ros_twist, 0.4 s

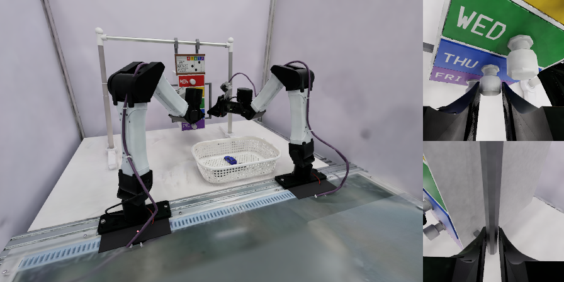R 453 -85 183, 72 69 3, 69 -72 2, 12. L 402 15 178, 97 -15 -17, -4 -87 50, 24. Camera -499 243 456, 86 -30 -40, -33 -94 0

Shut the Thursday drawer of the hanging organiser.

right_twist: {linear: {x: 0.020, y: -0.019, z: 0.011}, angular: {x: 0.00, y: -0.05, z: -0.11}}
right_gripper: {position: 0.000}
left_twist: {linear: {x: -0.013, y: -0.011, z: -0.018}, angular: {x: 0.03, y: 0.05, z: -0.06}}
left_gripper: {position: 0.000}
